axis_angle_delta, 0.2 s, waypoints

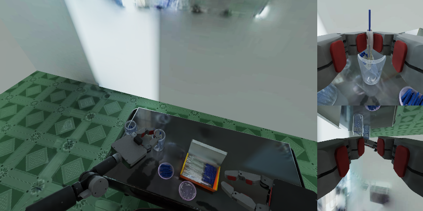R 270 -268 292, 50 78 -37, -84 54 1, 34. L 556 16 192, 72 -62 -31, -66 -75 -3, 13. Base. Camera 81 0 944, 67 0 -74, 1 -100 1

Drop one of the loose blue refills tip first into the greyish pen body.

right position: 0.0 0.0 0.0; gripper: 3.2
left position: 0.0 0.0 -0.2; rotation: 0.99 0.07 0.14 0.1; gripper: 1.3
